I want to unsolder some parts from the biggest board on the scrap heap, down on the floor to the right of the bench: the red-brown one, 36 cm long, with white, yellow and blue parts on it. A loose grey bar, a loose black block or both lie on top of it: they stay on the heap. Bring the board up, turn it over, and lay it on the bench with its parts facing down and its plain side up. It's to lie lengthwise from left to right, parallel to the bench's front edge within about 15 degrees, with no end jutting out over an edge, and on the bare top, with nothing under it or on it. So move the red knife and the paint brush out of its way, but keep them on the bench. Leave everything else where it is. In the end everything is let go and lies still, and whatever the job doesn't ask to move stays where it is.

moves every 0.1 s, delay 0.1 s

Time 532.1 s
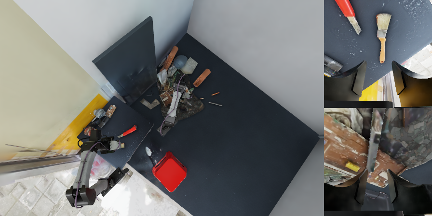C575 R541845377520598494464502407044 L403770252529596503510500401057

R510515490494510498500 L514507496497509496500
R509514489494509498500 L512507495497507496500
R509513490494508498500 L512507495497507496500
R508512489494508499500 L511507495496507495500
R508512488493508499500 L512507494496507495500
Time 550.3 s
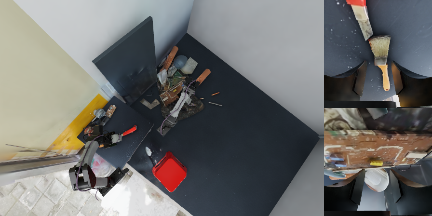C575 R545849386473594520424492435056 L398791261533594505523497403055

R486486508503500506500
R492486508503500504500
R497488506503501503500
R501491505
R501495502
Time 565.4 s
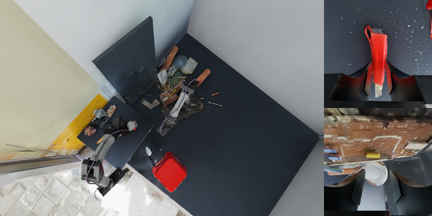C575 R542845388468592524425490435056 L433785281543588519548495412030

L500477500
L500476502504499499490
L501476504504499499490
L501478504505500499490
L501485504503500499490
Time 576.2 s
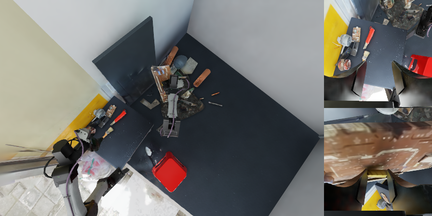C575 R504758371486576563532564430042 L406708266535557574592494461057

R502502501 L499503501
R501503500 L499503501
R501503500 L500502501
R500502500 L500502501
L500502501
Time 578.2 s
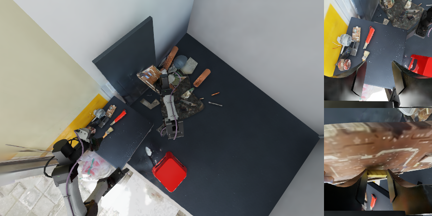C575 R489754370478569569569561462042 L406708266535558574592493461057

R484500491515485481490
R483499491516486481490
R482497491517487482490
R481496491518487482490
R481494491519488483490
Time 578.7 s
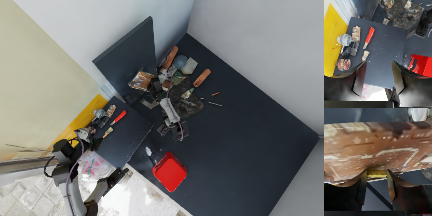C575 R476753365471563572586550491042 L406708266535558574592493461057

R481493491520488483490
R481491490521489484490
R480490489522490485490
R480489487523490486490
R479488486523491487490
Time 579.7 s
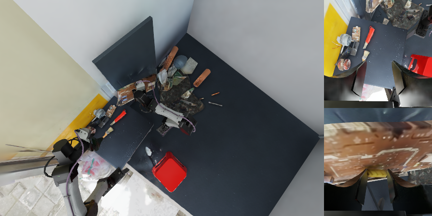C575 R451747348452545575587518545042 L406708266535558574592493461057

R486493490519498492490
R488495491518500492490
R487495487518499493490
R487492486519499494490
R489491487519500495490
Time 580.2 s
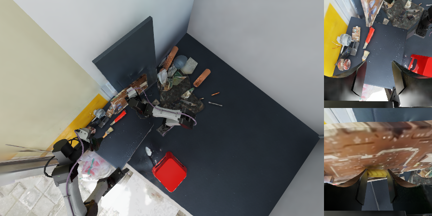C575 R439744337442536573579502562042 L406708266535558574592493461057

R488491484519499495490
R489491482519500496490
R490490481519500496490
R490489479519500497490
R491489478519500497490
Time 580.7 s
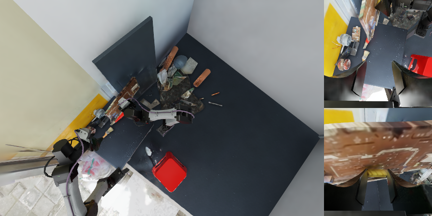C575 R428742324432527569568486572042 L406708266535558574592493461057

R490488477519500498490
R492487474518500498490
R494486473518501499490
R495485472518501500490
R497484472517501501490
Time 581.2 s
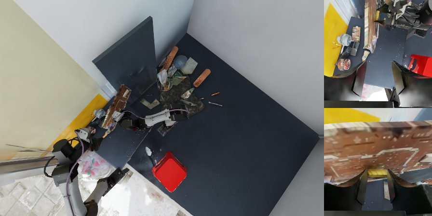C575 R421741309424518563556470577042 L406708266535558574592493462057

R499483471516501501490
R501483472515501501490
R504485483511503502490
R505486487510504502490
R506488491509505501490
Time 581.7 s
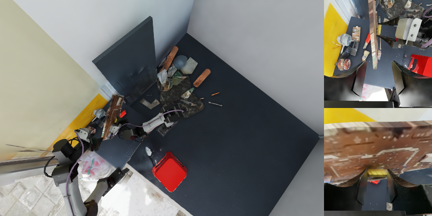C575 R417738293417508555547457577042 L406708266535558574592493462057

R506491490508505500490
R506493490507504500490
R506494493507505500490
R507496496506505500490
R507496498505505500490
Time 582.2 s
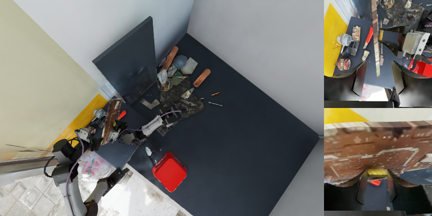C575 R416737287415504553545452576042 L406708266535558574592493462057

R507496498505505499490
R507497498505505499490
R506498497505504499490
R506499499504504499490
R507500502503505499490
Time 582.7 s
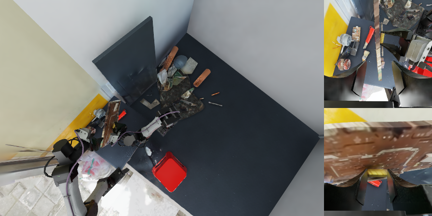C575 R416736284414502552544450575042 L406708266535558574592493462057

R507500504503505499490
R507500505502505499490
R507501505502505498490
R507501505503505498490
R506501504502504498490
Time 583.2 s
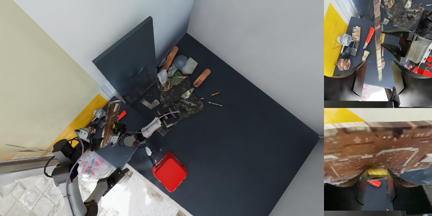C575 R417735284415501553546450574042 L406708266535558574592493462057

R505501503502503498490
R503501502
R502502501
R501501500
R500501500
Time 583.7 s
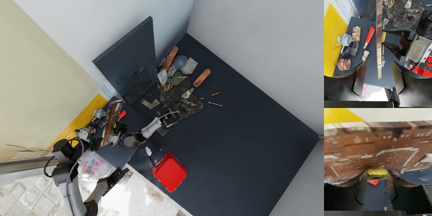C575 R418735285417501556547449572042 L406708266535558574592493462057

hold
L505508511500500500496
L510516523
L513522531
L510517528
L507511526502498500494
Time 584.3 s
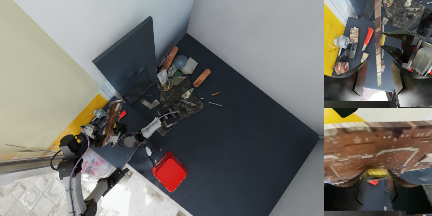C575 R418735285417501556547448571042 L409715272536560572591493460054

L506506523503497500494
L507506521503498500500
L506507518
L504506515
L504504513
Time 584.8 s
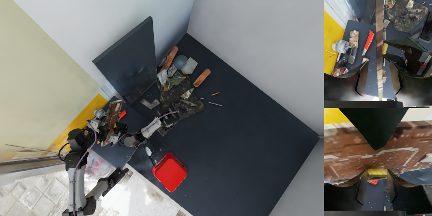C575 R418736285417502556547447571042 L412720280535559573592494461049

L504504511
L504504510
L504504509
L504504509
L504503507
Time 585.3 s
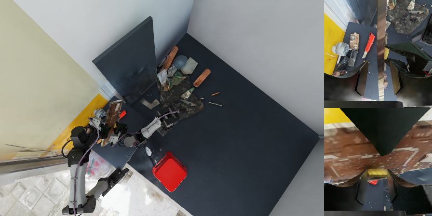C575 R418736285417502556547447571042 L413721283534558573592495461049

L503503505
L502502503
L502501502
L502501501
L502501501
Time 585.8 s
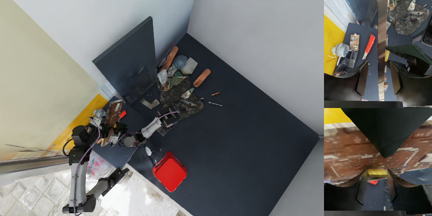C575 R418736285417502556547447571042 L413722284534558574592495462049

L502501501
hold
hold
hold
hold
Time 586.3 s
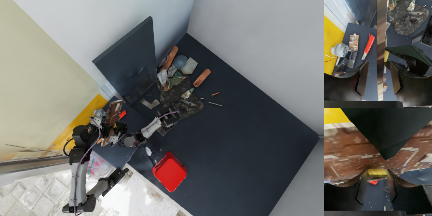C575 R418736285417502556547447571042 L413722285534558574592494462049

L500499500499500500460
L500500500499500500460
L500499499500500500468
L499498500500500500486
L499498500500500500487
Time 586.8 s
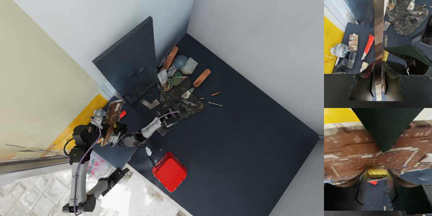C575 R418736285417502556547447571042 L414722285535559573592494461014

L499498500500500500487
L499498500
L499498500
hold
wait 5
R500500500500500500514
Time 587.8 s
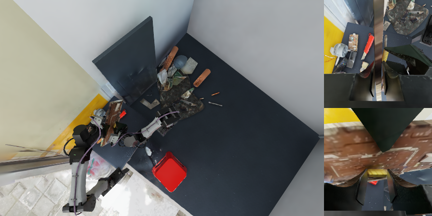C575 R418735285417502556547448571042 L414722285535559573592494461014

R500500500500500500511
R500500500500500500509
R501505501 L502494500
R502506501 L502493499503501500490
R502506501 L502493499
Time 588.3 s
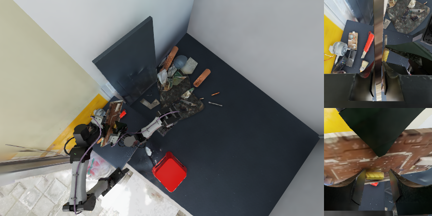C575 R417734284416501555547449572053 L413724285534561572592493462014

R505506500501501498513 L501493499
R509506498501501498513 L501493499
R514506496501501498523 L502492500503501500490
R519508494502501498515 L502490502504501499490
R528511493503501496508 L502490502505501500490
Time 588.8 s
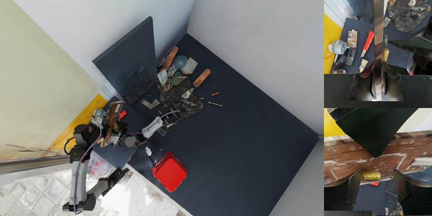C575 R419731283416499554548452573075 L413725284534562571592493463014

R535515492504502495500 L501490503505501500490
R540518506501503492500 L502490503505501500490
R542519521498505491500 L501491503504500500490
R532521524499505490500 L501491503504500500490
R529528529499505488500 L500495503502501505490
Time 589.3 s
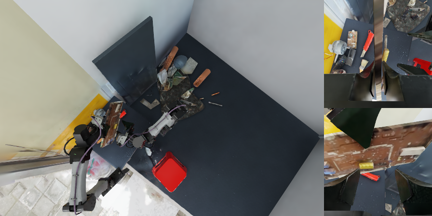C575 R430726282416499554550461577079 L413724284534561571592493462014

R526537532500504484500 L500500503500501510490
R528538539499504482500 L499503502498501515490
R522536530500502484500 L497503502498500514490
R522537528499501483500 L492509501496498516490
R522538528498499482500 L490516500493497518490
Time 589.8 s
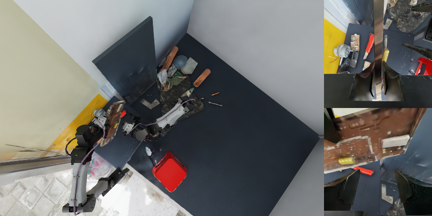C575 R440725294419507559554469578079 L416721284532561572591502458014

R526534536496500483500 L490519499492497521490
R521530525497499485500 L490517501492497517490
R520531522496499484500 L490523501493497521490
R519533522495498483500 L490528499493496526490
R523530530493499483500 L493535496494496531490
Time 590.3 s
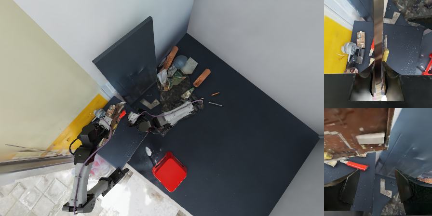C575 R447727306421516559555474580079 L417722283522566572589517458014

R526525531490499485500 L495543492495496533490
R526521528488497486505 L493551488497494534490
R524524525487496485505 L491546487502493535490
R522527522487494484500 L491534488509492535490
R520530519486492484500 L492525491514492535490
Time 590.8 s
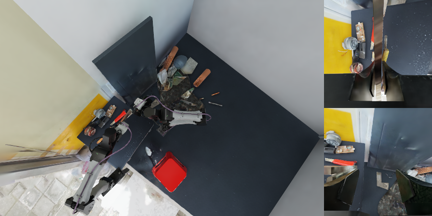C575 R460726326429527565563482576083 L425742277502574568575543450014

R519527516484490486500 L491521492516492535490
R517524514483489488500 L490522492516491535490
R514523513482488489500 L488523491516490536490
R511525512480487489500 L488523489517489537490
R508527510479487490500 L487528491516488535490
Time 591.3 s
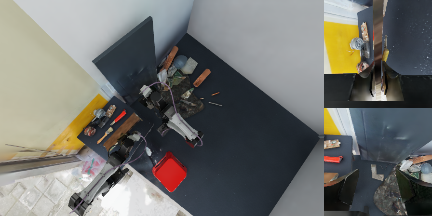C575 R471727342435540565566486574083 L432753271487559579557570457014

R507525508480487493500 L485534491513487534490
R505522503482488495500 L481531492511487530490
R504520499484490496500 L478525492510487527490
R502518496485491497500 L477519492510487524490
R502518495486493498500 L477516491509487523490
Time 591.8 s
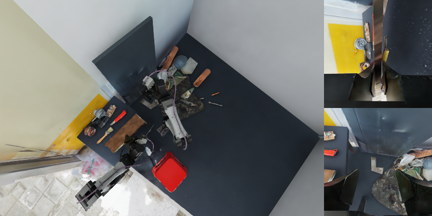C575 R475729349435550557562491578083 L436766270477548585546582466014

R503518495487495498500 L476516489506488522490
R502518495487496498500 L474514488504489522490
R501517494487496498500 L472512487503489522490
R501517494487497498500 L472512486502489523490
R502518494487497499500 L472513485502489523490
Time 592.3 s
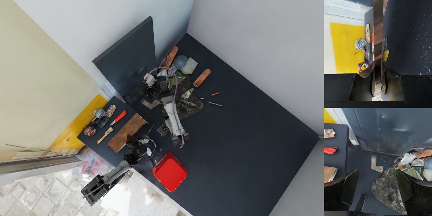C575 R477729352434553554560493580083 L438770271474541588545585474014

R503518493487498499500 L472514485501490523490
R502518494487498499500 L471514484501490523490
R500516492488497499500 L471512485500490522490
R500517491489497499500 L471511485499490521490
R500518490488498499500 L471509485499490520490
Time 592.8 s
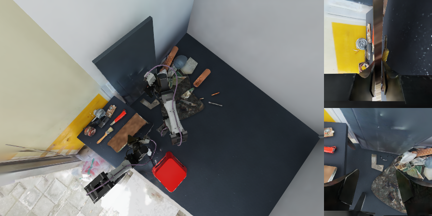C575 R478729354435555552560494580083 L438773271472538588542588476014

R500518489488498500500 L471509484499490520490
R499518489488498500500 L471509484498490520490
R499517489488498500500 L471510484498490520490
R499516490490498499500 L472507485498491518490
R500511492493499500500 L476501488500492515490
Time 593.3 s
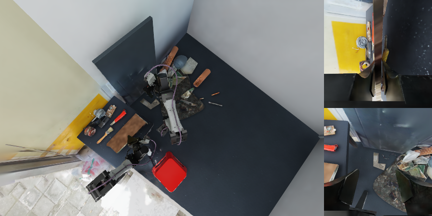C575 R478732353434558548558499581083 L435776270468537587536590475014

R500507495496500500500 L481495491502492511490
R500504497 L486492495503493508490
R500503499 L489491497503494506490
R500503499 L492492498503496505490
R500502500 L495493499503497503490
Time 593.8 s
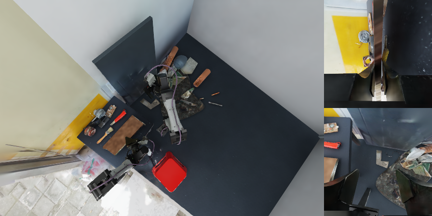C575 R478733351434560546558501581083 L432776268461535585530592475014

R500502500 L498495500502498502490
R500502500 L499497501
R500502500
R500502500 L502499501
R500502500 L502500501
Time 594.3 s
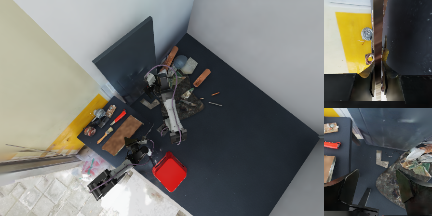C575 R478733351434560546558501581083 L430775267458532585528594478014

R500502500
L502500501
L502500501
L502499501
L502499501
L504508500
L505515498
L505515498
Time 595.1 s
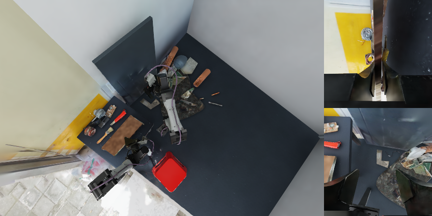C575 R478734351434560546558502581083 L431777267458533585525594476014

L506513498502499497514
L506509499504499495509
L507512499503499494507
L507513499502500493500
L507514499501500493513
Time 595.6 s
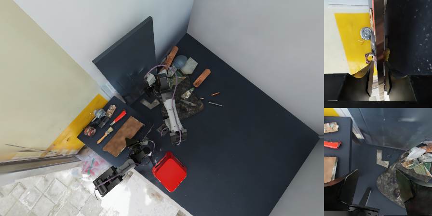C575 R478734351434560546558502581083 L432780266456530585522595478023

L507514499500501493513
L508516498500501493508
L508518498499502493500
L508518498499502493500
L507515499499501493500
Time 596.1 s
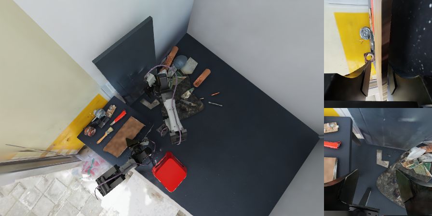C575 R478734351434560546558502581083 L433782265456529585522595480036

L506512499499501493500
L505511500498501493500
L504512499497502494500
L504512498497502494500
L504512498497502494500
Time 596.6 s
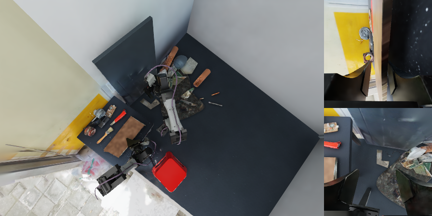C575 R478734351434560546558502581083 L433782265456528585524595481036

L503512498497502495500
L503511499496502496500
L502509499497502498500
L501506499497502499500
L500504499
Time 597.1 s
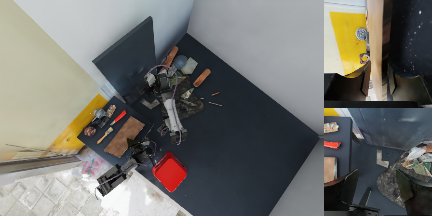C575 R478734351434560546558502581083 L434784265458531585528594480036

L499503499
L498502499
L498501499
L498500499
L497500499
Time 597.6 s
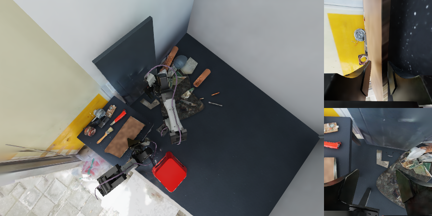C575 R478733351434560546558502581083 L435785265459533585529593478036

L497500499
L498500499
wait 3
L503499491
L508498482
L511497474
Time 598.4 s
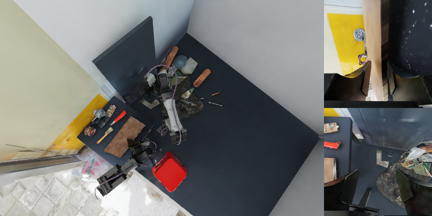C575 R478733351434560546558502581083 L436786263460533585528593477036

L511494471
L510483474503500500508
L508474475503502500508
L506461475503508501521
L507447478504513499517
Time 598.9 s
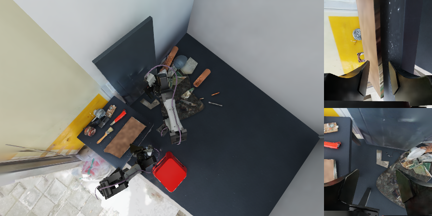C575 R478733351434560546558502581083 L442784252466535588526593473050

L502456485504509499510
L497472493502504503500
L495489499501500506500
L494493499500500506500
L495493500501499504500
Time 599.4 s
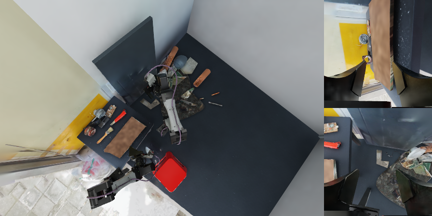C575 R478733351434560546558502581083 L444774248476534591528592473059

L495494500501499504500
L496494500501499503500
L498495500
L500495501
L501496501
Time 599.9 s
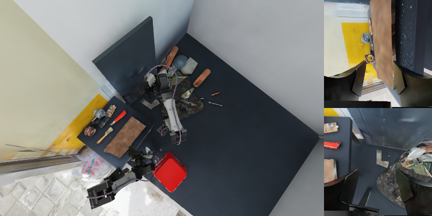C575 R478733351434560546558502581083 L443773248474532591523594473059

L503497501
L503497501
L503497501
L503497501
L503498501
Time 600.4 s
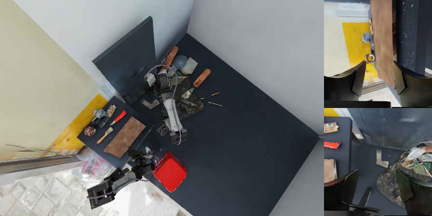C575 R478733351434560546558502581083 L443773248474532591523594474059

L502498501
hold
hold
hold
hold
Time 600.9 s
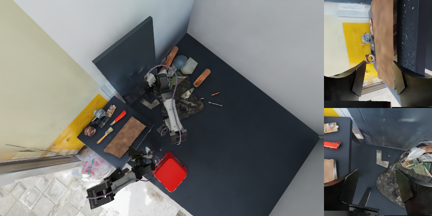C575 R478733351434560546558502581083 L443772248474532591524594474059

hold
hold
hold
hold
hold
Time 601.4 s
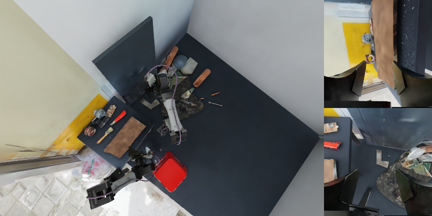C575 R478733351434560546558502581083 L443772248474532591524594474059

hold
hold
hold
hold
hold
